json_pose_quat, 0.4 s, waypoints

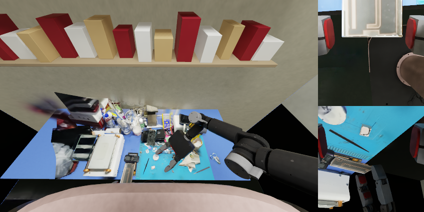R 293 -21 77, -29 56 -78, -88 -47 0, 106. L 163 230 13, 35 -3 -94, -10 -99 -1, 95. Base. Camera 79 0 903, 66 0 -75, 0 -100 0
{"right": {"position": [0.293, -0.021, 0.077], "rotation": [0.172, -0.808, 0.486, 0.286], "gripper": 0.106}, "left": {"position": [0.163, 0.230, 0.013], "rotation": [0.006, 0.983, -0.051, 0.178], "gripper": 0.095}, "base": [0.000, 0.000, 0.000]}

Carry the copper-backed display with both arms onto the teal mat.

{"right": {"position": [0.293, -0.022, 0.077]}, "left": {"position": [0.162, 0.230, -0.003], "rotation": [0.007, 0.983, -0.052, 0.177], "gripper": 0.073}}
